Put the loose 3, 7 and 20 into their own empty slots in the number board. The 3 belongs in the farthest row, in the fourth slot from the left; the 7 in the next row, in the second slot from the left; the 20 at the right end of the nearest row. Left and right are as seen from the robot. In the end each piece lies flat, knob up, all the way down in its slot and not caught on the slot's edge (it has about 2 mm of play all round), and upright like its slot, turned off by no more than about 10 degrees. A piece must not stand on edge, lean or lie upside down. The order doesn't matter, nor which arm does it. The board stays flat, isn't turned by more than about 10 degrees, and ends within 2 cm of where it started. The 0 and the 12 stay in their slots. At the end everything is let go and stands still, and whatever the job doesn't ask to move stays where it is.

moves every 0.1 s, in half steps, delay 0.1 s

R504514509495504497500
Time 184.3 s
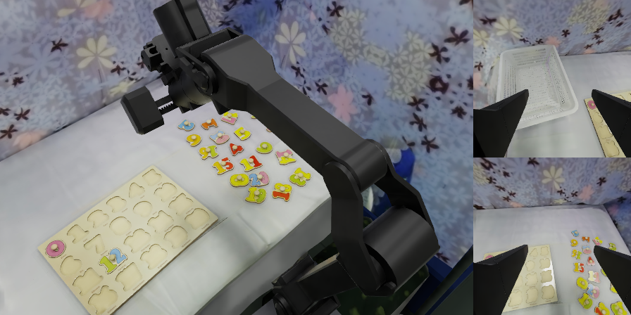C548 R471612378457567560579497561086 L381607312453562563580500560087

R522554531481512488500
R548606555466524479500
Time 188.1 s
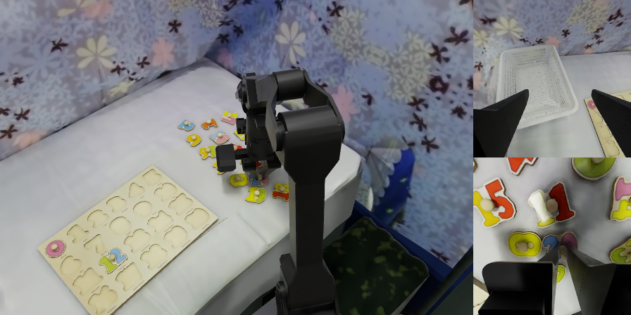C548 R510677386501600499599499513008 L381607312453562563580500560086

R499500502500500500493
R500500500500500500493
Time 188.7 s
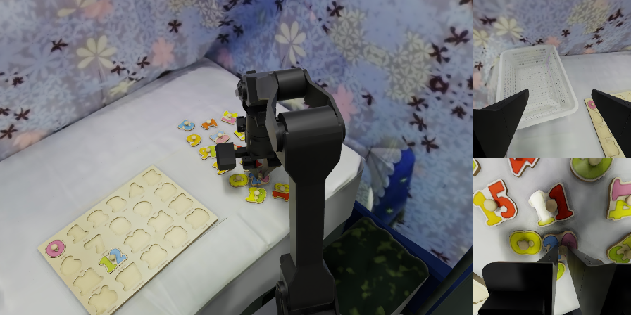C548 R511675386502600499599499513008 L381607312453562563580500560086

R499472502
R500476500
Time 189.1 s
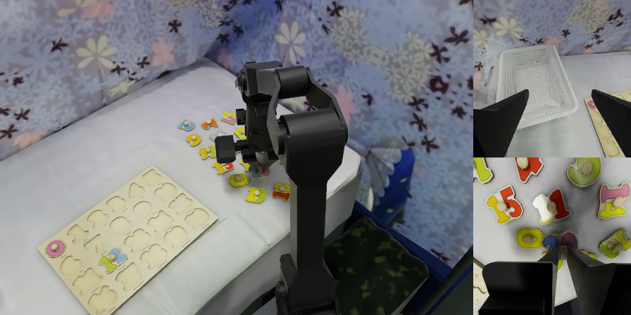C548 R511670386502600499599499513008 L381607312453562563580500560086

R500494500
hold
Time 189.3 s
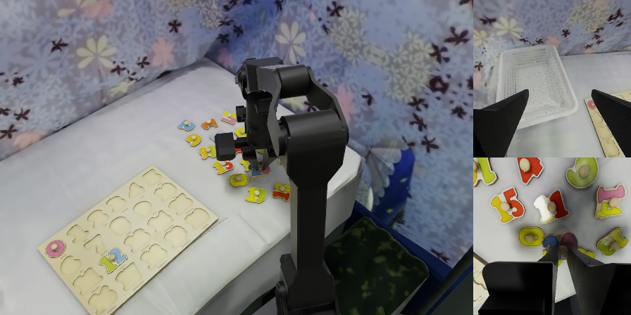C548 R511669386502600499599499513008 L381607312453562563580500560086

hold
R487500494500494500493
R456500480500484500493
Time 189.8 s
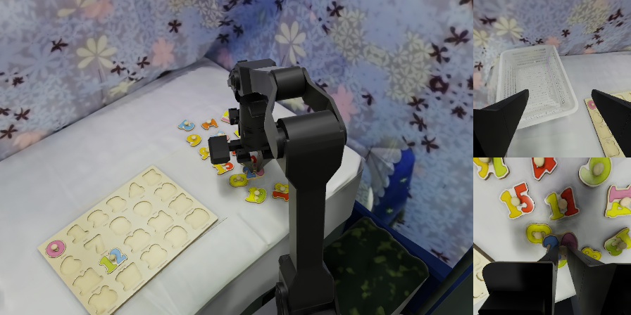C548 R505669384502600499598499520008 L381607312453562563580500560086

R386502419498452499493
R396502408499452497493
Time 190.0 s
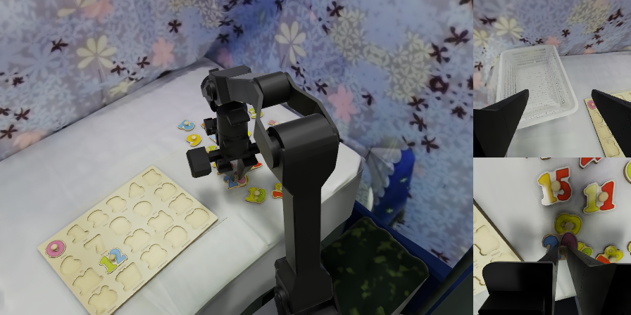C548 R495668377502600498594499535008 L381607312453562563580500560086

R411502409499456497493
R435502423498464499493
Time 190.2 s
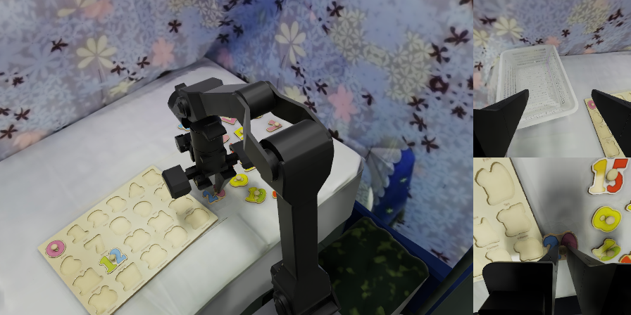C548 R485669367503600498586498551008 L381607312453562563580500560086

R462502450498476499493
R486502479500490500493
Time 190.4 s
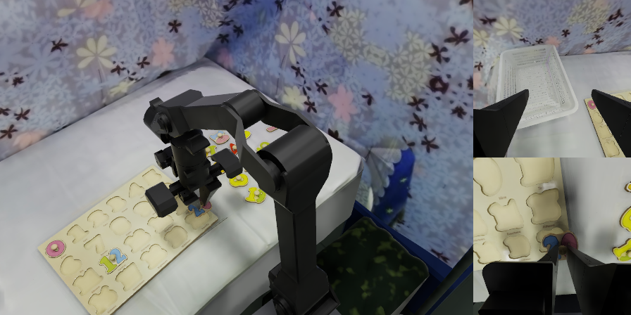C548 R480669360504600498580498560008 L381607312453562563580500560086

hold
hold
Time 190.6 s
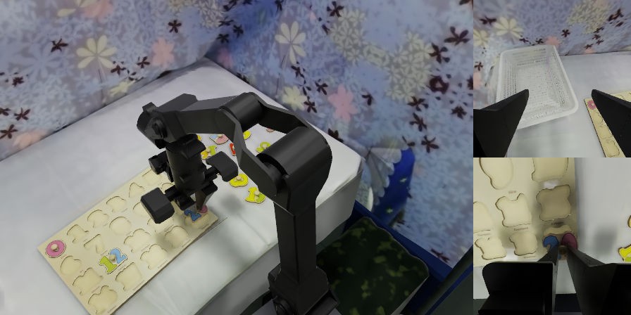C548 R479669359504600499578498562008 L381607312453562563580500560086

hold
hold
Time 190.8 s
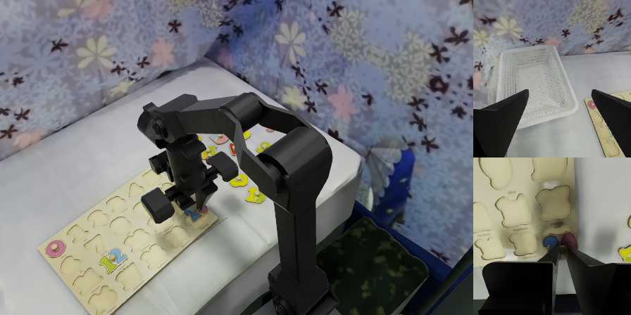C548 R479669359504600499578498562008 L381607312453562563580500560086

R500504500
R500510500
R499512502
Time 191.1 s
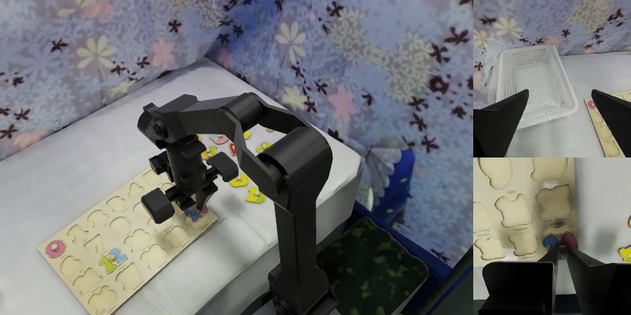C548 R479669359504600499578498562008 L381607312453562563580500560086

R499512502
R500508500
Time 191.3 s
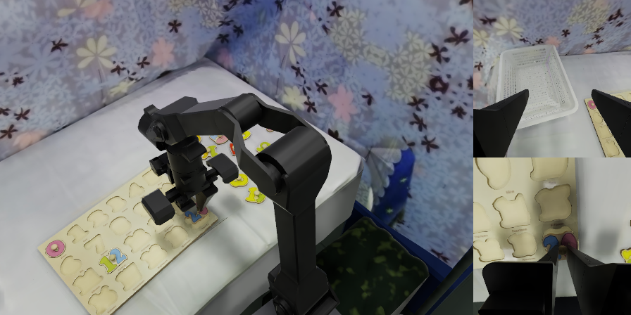C548 R479670359504600499578498562008 L381607312453562563580500560086

R500508500
R500508500
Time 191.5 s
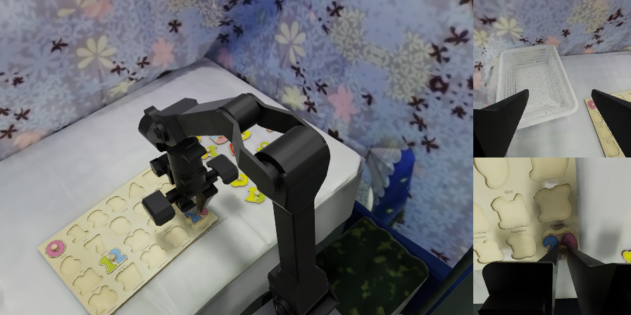C548 R479671359504600499578498562008 L381607312453562563580500560086

R500510500
R500510500
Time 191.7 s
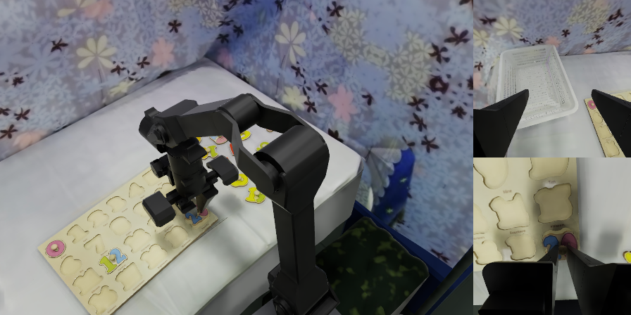C548 R479672359504600499578498562008 L381607312453562563580500560086

R500510500
R500508500
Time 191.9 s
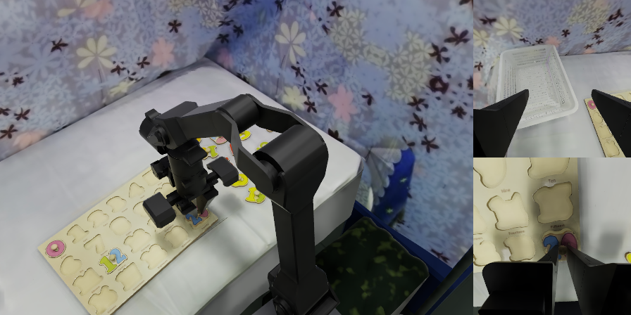C548 R479673359504600499578498562008 L381607312453562563580500560086

R500508500
R500510500
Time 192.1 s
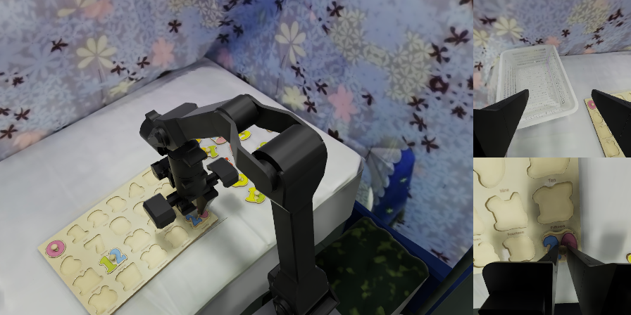C548 R479674359504600499578498562008 L381607312453562563580500560086

R500510500
R500506500
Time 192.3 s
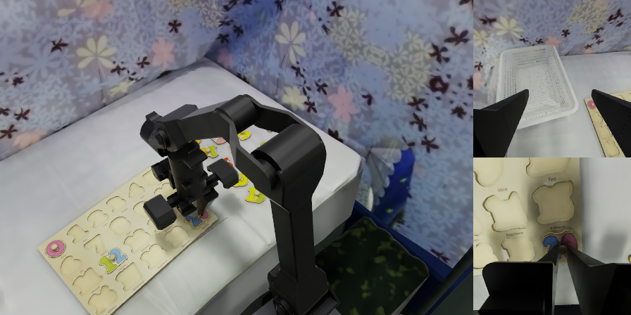C548 R479674359504600499578498562008 L381607312453562563580500560086

R500506500
R500506500
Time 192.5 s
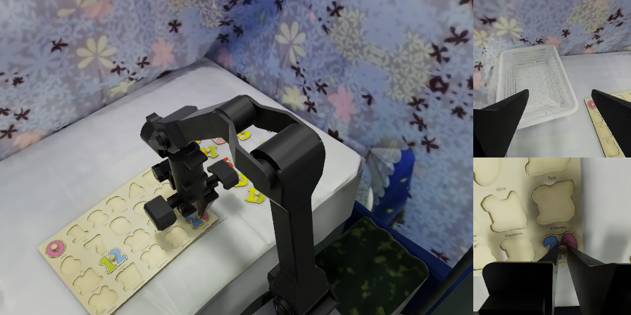C548 R479675359504600499578498562008 L381607312453562563580500560086

R500504500
hold
